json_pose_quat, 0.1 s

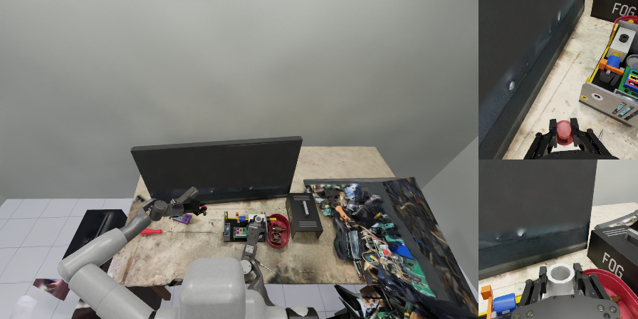R 441 -154 177, 95 -31 -7, -30 -95 8, 36. L 525 129 164, 44 -69 -58, -85 -53 0, 19. Camera -82 -40 1149, 70 -2 -72, -2 -100 1
{"right": {"position": [0.441, -0.154, 0.177], "rotation": [0.135, 0.726, -0.085, 0.669], "gripper": 0.036}, "left": {"position": [0.525, 0.129, 0.164], "rotation": [0.223, 0.777, -0.430, 0.403], "gripper": 0.019}}

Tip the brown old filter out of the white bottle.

{"right": {"position": [0.454, -0.159, 0.192], "rotation": [0.137, 0.745, -0.004, 0.653], "gripper": 0.000}, "left": {"rotation": [0.223, 0.776, -0.430, 0.404], "gripper": 0.000}}
